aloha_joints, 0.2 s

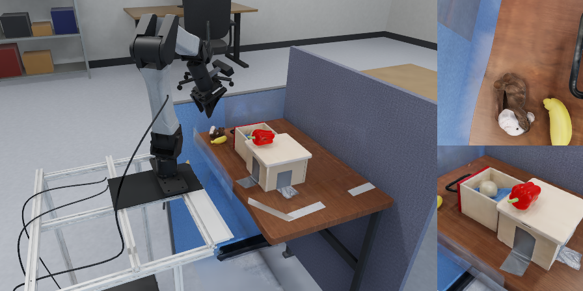R joints 49 82 56 -41 11 36, 201 216 114, 41 16 -90, 21 -98 -8, 47. Camera -180 -842 613, 33 81 -49, 92 -38 0
[0.851, 1.437, 0.984, -0.714, 0.199, 0.621, 0.64]

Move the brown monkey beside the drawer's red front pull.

[0.845, 1.426, 0.992, -0.723, 0.196, 0.619, 0.63]
